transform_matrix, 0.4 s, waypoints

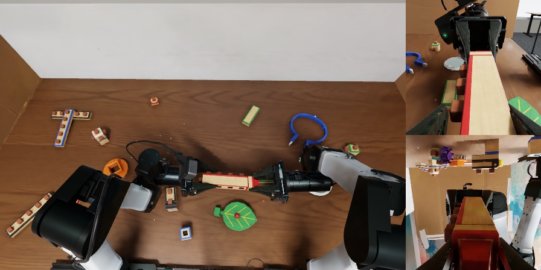R 248 -119 137, 0 97 -23, -100 1 5, 31. L 257 -8 139, -2 -100 -4, -100 2 4, 43. Camera 54 4 754, 49 3 -87, 3 -100 -2
right matrix: -0.050 -0.999 0.001 0.248 -0.230 0.012 0.973 -0.119 -0.972 0.048 -0.230 0.137; gripper: 0.031
left matrix: 0.040 -0.999 -0.025 0.257 -0.045 0.023 -0.999 -0.008 0.998 0.041 -0.044 0.139; gripper: 0.043

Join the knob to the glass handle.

right matrix: -0.040 -0.999 0.003 0.252 -0.228 0.012 0.973 -0.121 -0.973 0.039 -0.229 0.137; gripper: 0.056
left matrix: 0.033 -0.999 -0.024 0.259 -0.045 0.022 -0.999 -0.009 0.998 0.034 -0.044 0.139; gripper: 0.000
